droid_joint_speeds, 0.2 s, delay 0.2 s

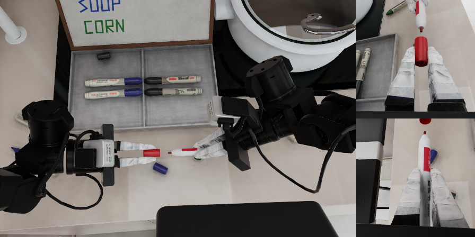R joints 38 105 -64 10 44 -32, 239 -5 134, -15 83 -54, 97 0 -26, 13. L joints -21 97 -24 -43 -59 49, 238 90 131, 8 -95 -30, -97 0 -25, 15. Camera 99 39 684, 35 -1 -94, -3 -100 0

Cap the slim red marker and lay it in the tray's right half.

[0.00, 0.00, 0.00, 0.00, 0.00, 0.00, 1.00, -0.08, 0.03, 0.02, -0.12, 0.08, -0.09, 1.00]
